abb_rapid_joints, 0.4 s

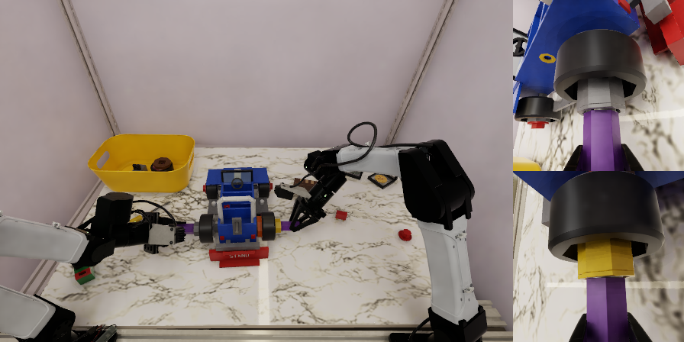R joints 28 125 92 -63 -48 -55, 291 -111 61, -39 63 -68, 87 1 -49, 26. L joints -22 80 18 27 31 71, 272 206 62, 48 -73 -49, -73 -2 -69, 29. Camera -161 -1 647, 76 0 -65, 0 -100 1
T_ROB_R: MoveAbsJ [28.0,124.6,92.2,-62.7,-47.5,-55.1], vmax, fine, tool0;
T_ROB_R: g_MoveTo 25.8;
T_ROB_L: MoveAbsJ [-21.7,80.0,18.2,27.4,31.2,70.6], vmax, fine, tool0;
T_ROB_L: g_MoveTo 29.2;

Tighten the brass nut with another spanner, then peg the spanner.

T_ROB_R: MoveAbsJ [29.0,122.3,90.2,-59.8,-44.5,-57.0], vmax, fine, tool0;
T_ROB_R: g_MoveTo 0.0;
T_ROB_L: MoveAbsJ [-21.5,80.1,18.7,26.2,32.8,68.3], vmax, fine, tool0;
T_ROB_L: g_MoveTo 0.0;
